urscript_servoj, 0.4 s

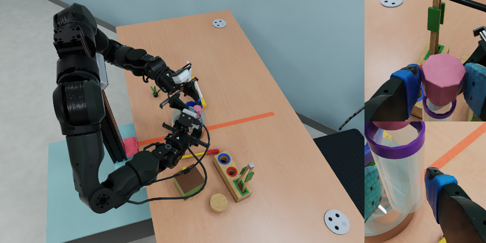R joints -4 46 -24 101 34 19 -4, 299 -99 201, 66 66 -35, 71 -71 1, 26. L joints -23 -23 50 105 -34 -6 26, 299 -92 274, 49 -83 -26, -86 -51 1, 26. Camera 122 -561 922, 15 55 -82, 96 -27 0
servoj([-0.0724, 0.8099, -0.4140, 1.7656, 0.5923, 0.3332, -0.0720]) # right
rq_move(184) # right
servoj([-0.4091, -0.4034, 0.8655, 1.8330, -0.5858, -0.1083, 0.4586]) # left
rq_move(184) # left

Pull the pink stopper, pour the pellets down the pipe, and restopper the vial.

rq_move(255) # right
servoj([-0.3983, -0.4041, 0.8668, 1.8102, -0.5792, -0.1259, 0.4299]) # left
rq_move(255) # left
